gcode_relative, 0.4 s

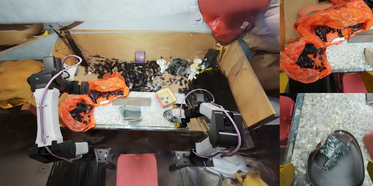R 243 -205 42, 11 66 -75, 97 10 23, 93. L 271 335 315, 45 -2 -89, -2 -100 1, 94. Camera -126 -3 936, 52 2 -85, 3 -100 -1

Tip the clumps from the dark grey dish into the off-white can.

T1 G91 G1 X8.2 Y0.3 Z-6.5 A-0.1 B-0.1 C0.1 S94.1
